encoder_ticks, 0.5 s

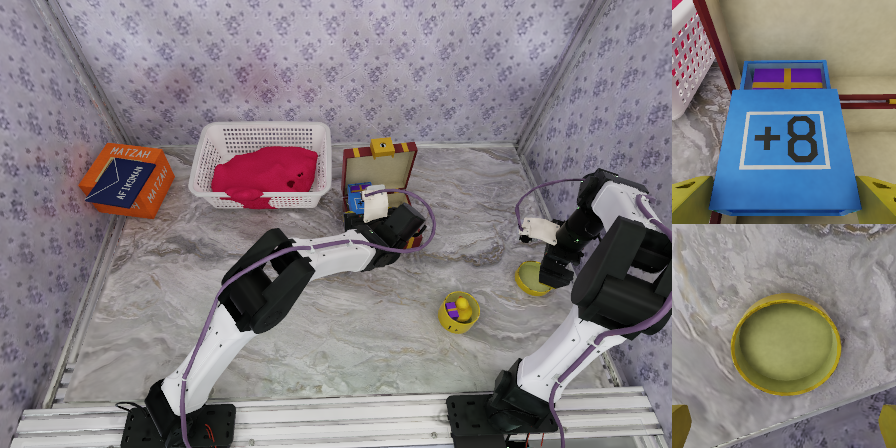R joints -30 105 79 -64 0 -92, 292 -472 90, 0 0 -100, 88 -47 0, 92. L joints -55 137 101 -11 -49 -40, 443 -78 78, 87 10 -48, 12 -99 1, 67. Camera -122 35 848, 57 -4 -82, -4 -100 2
1709,3243,2947,1324,2044,998,92,1422,3609,3194,1926,1491,1589,67

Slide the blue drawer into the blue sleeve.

1709,3243,2947,1324,2044,998,93,1424,3607,3230,1867,1500,1581,56
